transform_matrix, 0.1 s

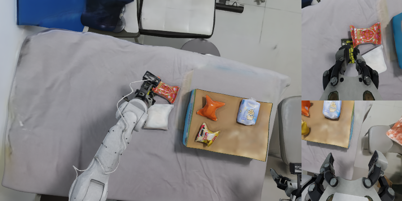R 397 -406 248, 56 10 -82, 17 -98 -1, 108. L 599 161 84, 47 -17 -86, -35 -94 -1, 7. Camera 509 142 1334, 4 0 -100, 19 -98 0
right matrix: 0.808 0.173 0.564 0.397 0.139 -0.985 0.104 -0.406 0.573 -0.006 -0.819 0.248; gripper: 0.108
left matrix: 0.806 -0.354 0.474 0.599 -0.309 -0.935 -0.174 0.161 0.505 -0.006 -0.863 0.084; gripper: 0.007

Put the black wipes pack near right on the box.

right matrix: 0.807 0.172 0.565 0.397 0.137 -0.985 0.105 -0.406 0.575 -0.007 -0.818 0.248; gripper: 0.109
left matrix: 0.805 -0.357 0.473 0.603 -0.313 -0.934 -0.173 0.167 0.504 -0.008 -0.864 0.078; gripper: 0.006
